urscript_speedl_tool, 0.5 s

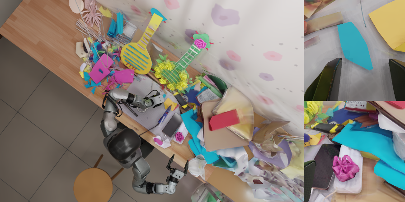R 165 1189 -249, 38 26 88, 91 6 -41, 82. L 54 1353 114, 61 76 22, 31 3 -95, 42. Camera 1373, 0 100 8, 100 0 0

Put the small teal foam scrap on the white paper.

speedl(in_tool([0.000, 0.000, 0.000, 0.00, 0.00, 0.00]), a=5) # right
rq_move(0) # right
speedl(in_tool([-0.002, -0.002, 0.008, 0.04, 0.00, -0.08]), a=5) # left
rq_move(125) # left
